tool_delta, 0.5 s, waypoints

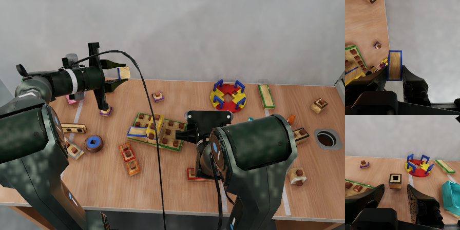R 94 674 450, 3 52 85, 100 -1 -2, 53. L -139 535 523, 68 41 61, -8 -78 62, 31. Camera 712, 0 81 58, 100 0 0

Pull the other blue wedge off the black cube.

R506498516501502501501 L500500500500500500469
